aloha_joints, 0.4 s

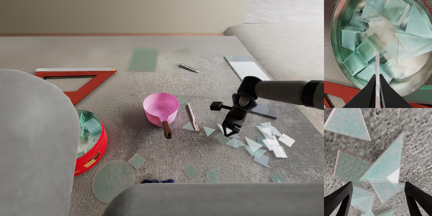R joints -55 39 -73 -76 28 53 -40, 484 -243 31, -7 5 -100, 81 -59 -8, 68. L joints -35 90 -46 -75 -28 -63 -19, 381 472 176, 27 -39 -88, -74 50 -45, 4. Torso joints 667. Base. Camera 62 59 603, 70 -1 -72, -1 -100 0
[-0.608, 1.573, -0.803, -1.303, -0.491, -1.104, -0.324, 0.05, -0.962, 0.676, -1.266, -1.320, 0.496, 0.926, -0.693, 0.76, 0.667, 0.000, 0.000, 0.000]

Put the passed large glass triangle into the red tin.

[-0.543, 1.513, -0.769, -1.260, -0.589, -1.083, -0.243, 0.00, -0.944, 0.650, -1.264, -1.292, 0.476, 0.919, -0.689, 0.77, 0.667, 0.000, 0.000, 0.000]
